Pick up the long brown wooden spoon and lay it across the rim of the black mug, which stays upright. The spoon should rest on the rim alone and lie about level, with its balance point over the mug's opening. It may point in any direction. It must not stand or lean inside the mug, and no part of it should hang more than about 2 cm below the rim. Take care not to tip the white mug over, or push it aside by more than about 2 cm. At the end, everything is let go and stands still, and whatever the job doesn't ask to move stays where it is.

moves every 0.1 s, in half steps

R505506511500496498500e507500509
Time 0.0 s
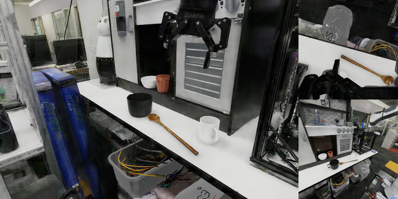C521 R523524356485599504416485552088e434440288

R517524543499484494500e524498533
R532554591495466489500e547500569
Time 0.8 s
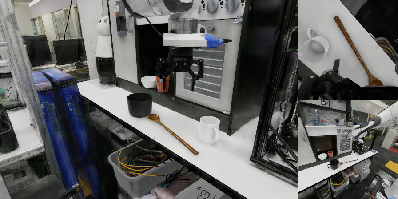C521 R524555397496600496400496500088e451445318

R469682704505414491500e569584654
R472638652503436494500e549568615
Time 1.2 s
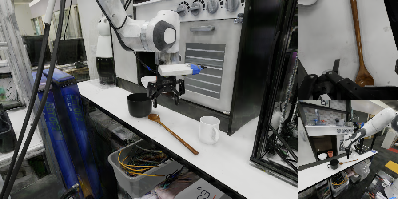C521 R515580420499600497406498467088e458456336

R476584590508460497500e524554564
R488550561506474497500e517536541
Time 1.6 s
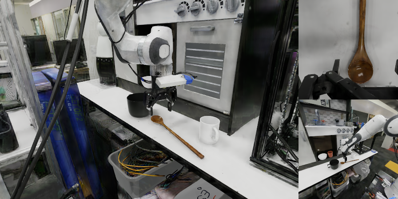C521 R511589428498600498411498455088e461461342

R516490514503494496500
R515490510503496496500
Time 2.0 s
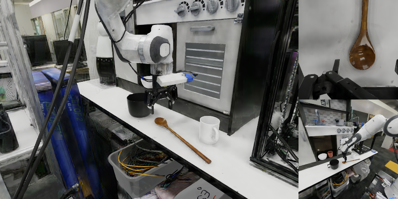C521 R512588429500600499411499454088e461461342

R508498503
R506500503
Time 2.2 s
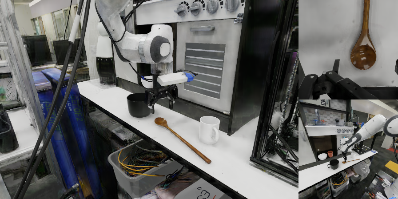C521 R513588429500600499412500453088e461461342

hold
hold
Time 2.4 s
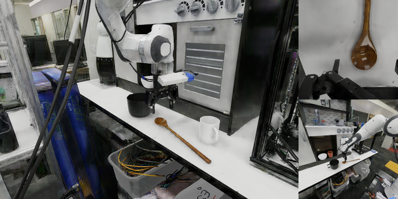C521 R513588430500600499412500453088e461461342

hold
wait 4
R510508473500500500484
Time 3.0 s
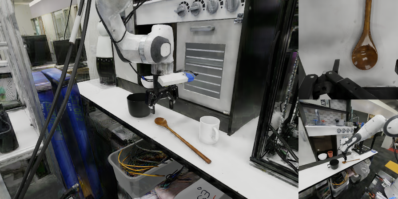C521 R514588430500600500412500453087e461461342

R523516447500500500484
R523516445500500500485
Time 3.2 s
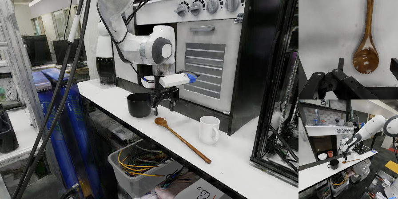C521 R516589427500600500412500453074e462461342

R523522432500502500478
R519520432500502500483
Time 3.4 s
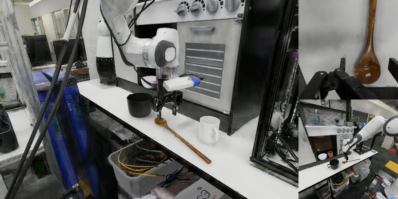C521 R518592423500600500411500454068e463461341

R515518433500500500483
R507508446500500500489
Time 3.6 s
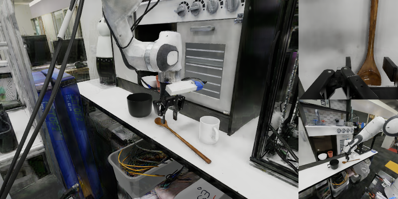C521 R520594420500600499411500454055e464461340

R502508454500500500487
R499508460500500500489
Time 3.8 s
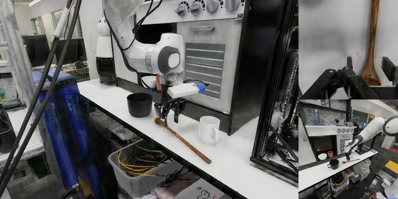C521 R521595418500600499411500454048e465461340

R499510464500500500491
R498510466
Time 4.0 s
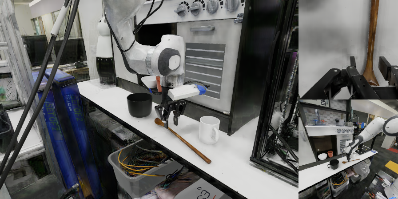C521 R521597416500600499412500453043e465461340

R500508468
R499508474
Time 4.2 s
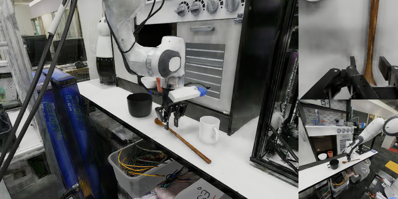C521 R522598415500600499412500453043e466461339

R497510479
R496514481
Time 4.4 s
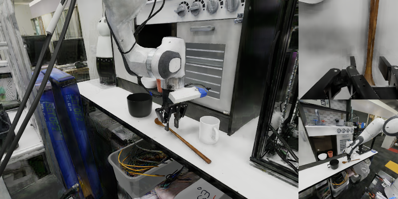C521 R522598414500600499412500453043e466461339

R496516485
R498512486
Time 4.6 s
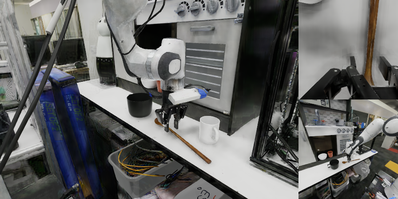C521 R522599414500600499412500453043e466462340

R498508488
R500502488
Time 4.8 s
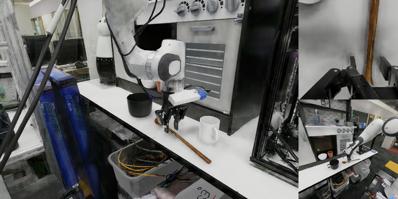C521 R522600414500600499412500453043e466462340

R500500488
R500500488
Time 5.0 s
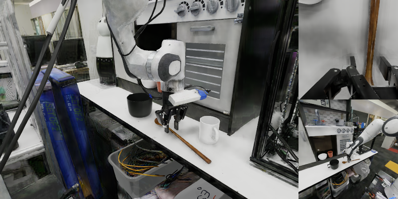C521 R522600413500600499412500453043e466462340

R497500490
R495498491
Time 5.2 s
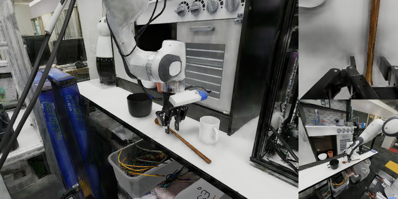C521 R522601412500600499412500453043e466462340

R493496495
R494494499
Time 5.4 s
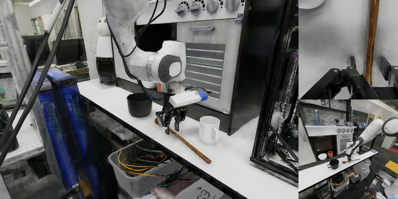C521 R522601412500600499411500454043e466462340

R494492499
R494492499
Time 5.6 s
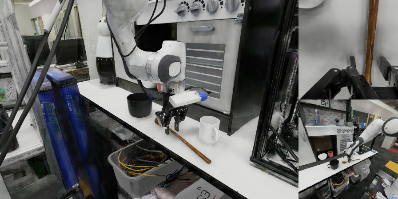C521 R522601412500600499411500454043e466462340

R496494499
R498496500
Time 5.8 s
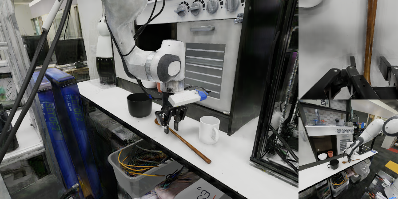C521 R521600412500600500411500454043e466461340

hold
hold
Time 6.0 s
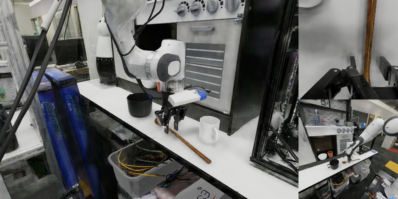C521 R521600412500600500411500454043e465461339

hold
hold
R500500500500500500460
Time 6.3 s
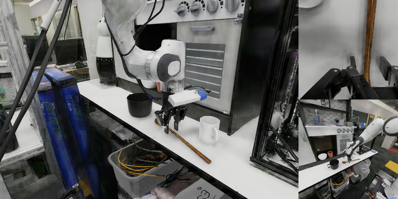C521 R521600412500600500411500454042e465461339

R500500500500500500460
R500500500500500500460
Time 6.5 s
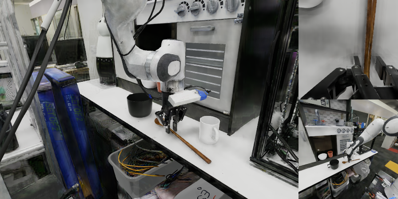C521 R521600412500600500411500454026e465461339

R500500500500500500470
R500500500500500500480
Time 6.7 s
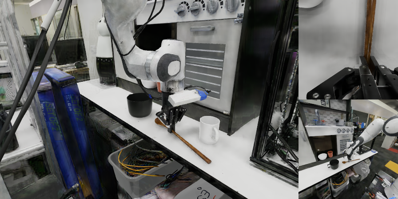C521 R521600412500600500411500454011e465461339

R500500500500500500489
R500500500500500500490
R500500500500500500490
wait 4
R500472500
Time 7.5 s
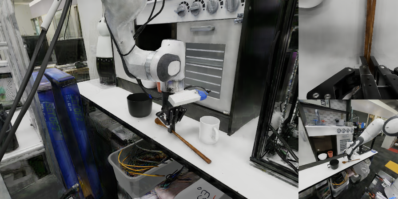C521 R521600412500600500411500454011e465461339

R500446500
R496406503
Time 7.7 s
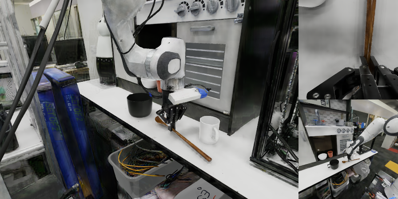C521 R522597413501600500411501454011e464460338

R489376505
R475358521
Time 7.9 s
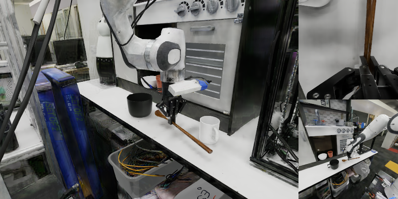C521 R521588414501600501412501453011e462456335

R465354538
R455384555
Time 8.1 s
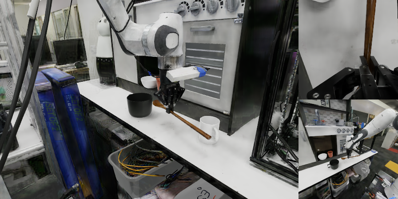C521 R519577416501600501412501452011e458453332

R449416566
R448444570496504501490
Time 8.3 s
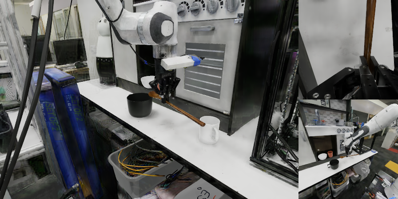C521 R515570421501600502412502452011e455452331

R465470552494506501490
R468484556494506501490
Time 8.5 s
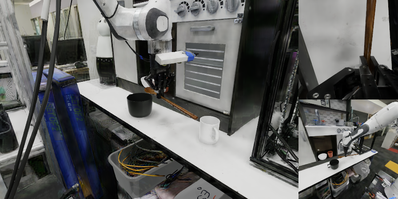C521 R510567425500600502412501452011e454451331

R467492564494506501490
R462498578494504499490
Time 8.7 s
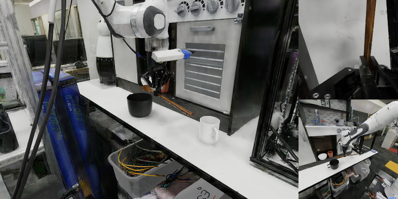C521 R507565429500600502412501452011e454452332

R473504567494504499490
R473510571494504499490
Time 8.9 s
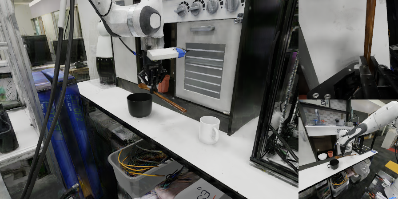C521 R503565434500600502412501452011e453453334

R472512573492504499490
R467514582492506497490
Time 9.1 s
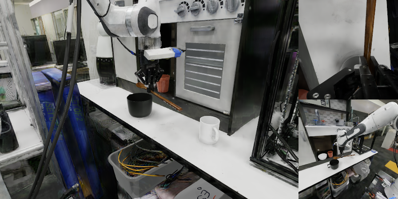C521 R500565438499600502412500452011e453454337

R477514568492504497490
R475514571494504497490
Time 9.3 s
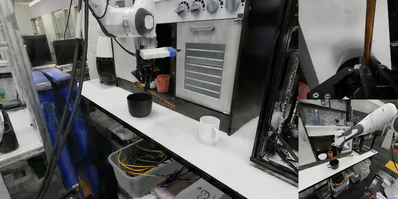C521 R496566443499600501412500452011e453456340

R474514575494504497490
R469514583494506497490
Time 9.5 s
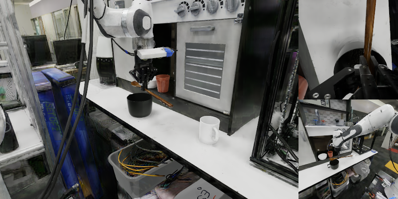C521 R493566448499600502412500452011e453458342

R479514568492506497490
R477522572492504497490
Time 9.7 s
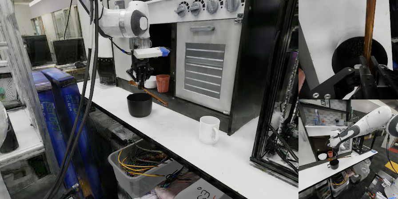C521 R490566453499600501412500452011e452460345

R479526570494504497490
R479530572494504497490
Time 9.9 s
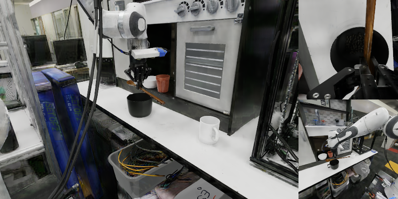C521 R487567457499600501412500452011e452463348

R484528558494506497490
R492534547494506497490
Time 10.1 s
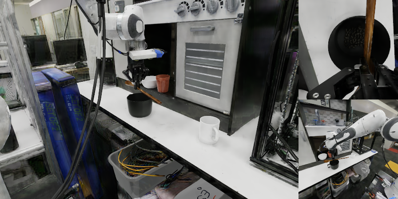C521 R484569461499600501412500452011e452465351

R501536536495506495490
R504538529495506495490
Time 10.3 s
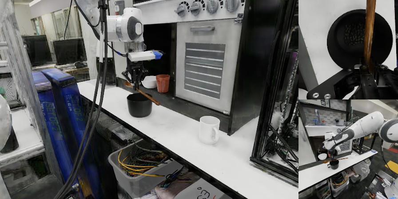C521 R483571463499600501412499452011e452467353

R507536525495504495490
R507532523494504497490
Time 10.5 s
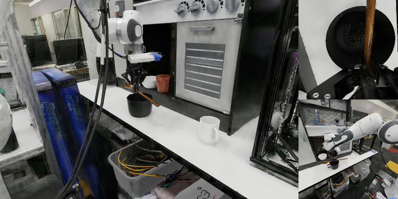C521 R483573464499600500412499452011e452469354

R508524519496504497490
R510524515496506497490
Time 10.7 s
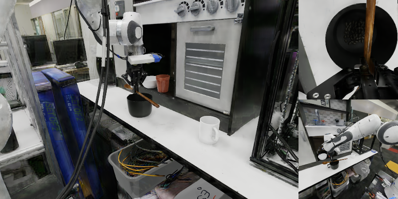C521 R482574464499600500412499452011e452470355

R510524513497506496490
R511526511497506496490
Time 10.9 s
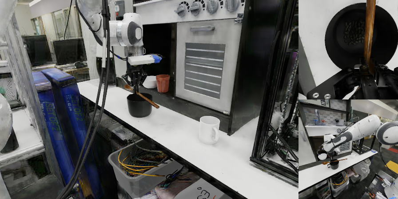C521 R482575464499600500412499452011e452470355

R511526511497504496490
R512522514499504496490
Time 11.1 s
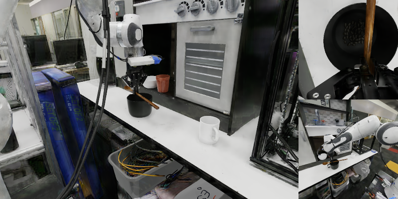C521 R482576464499600499412498452011e452471356

R512518514499504496490
R512514516499504496490
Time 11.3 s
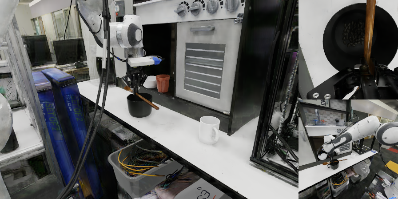C521 R482577464499600499412498452011e452471356

R512512516499504496490
R512512516499504496490
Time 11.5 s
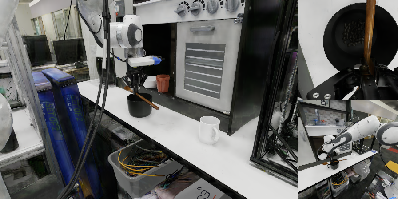C521 R482577464499600499412499452011e453471356

R512512514499504496490
R511512511
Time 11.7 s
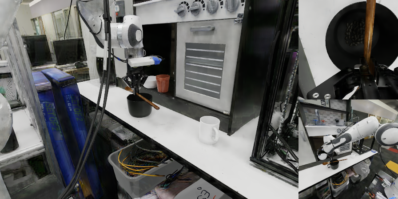C521 R483578465500600499412500453011e453472357

R507508507
R504504503
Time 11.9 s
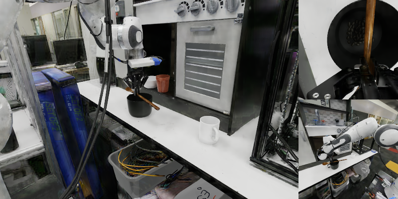C521 R484579466501600499412500453011e453473358

hold
R501496496
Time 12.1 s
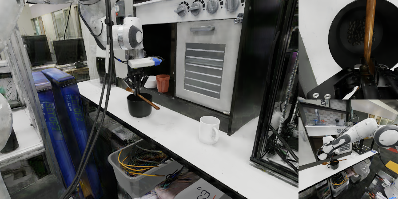C521 R484579467501600499411500454011e453474358

R501496494
R501496494
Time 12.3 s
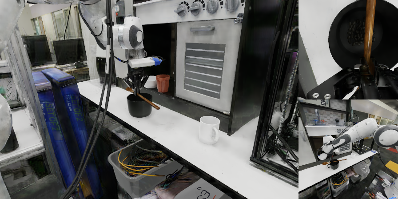C521 R484579466501600498411500454011e453474358

R499498496
R499498496
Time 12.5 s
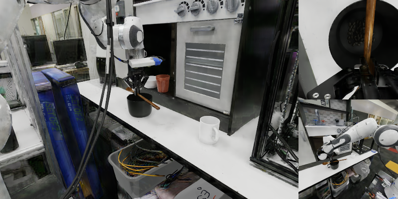C521 R484579466501600498411500454011e454474358

hold
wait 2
R498498498500500500520
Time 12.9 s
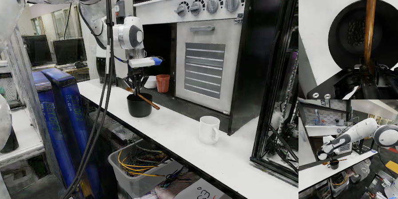C521 R484579466500600498411500454011e454474358

R498498498500500500520
R498498498500500500519
